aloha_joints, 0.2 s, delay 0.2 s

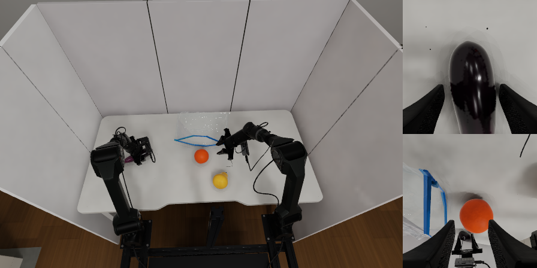R joints 16 111 -70 47 44 69, 367 -83 104, 11 58 -81, -99 -2 -15, 43. L joints 11 118 -67 -24 32 104, 402 337 25, 24 -19 -95, -93 -31 -17, 69. Camera -197 43 1056, 57 -3 -82, -5 -100 1
[0.192, 2.063, -1.169, -0.420, 0.560, 1.822, 0.70, 0.275, 1.941, -1.214, 0.815, 0.773, 1.202, 0.43]

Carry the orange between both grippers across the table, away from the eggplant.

[0.201, 2.011, -1.162, -0.396, 0.602, 1.802, 0.78, 0.278, 1.941, -1.211, 0.807, 0.763, 1.211, 0.44]
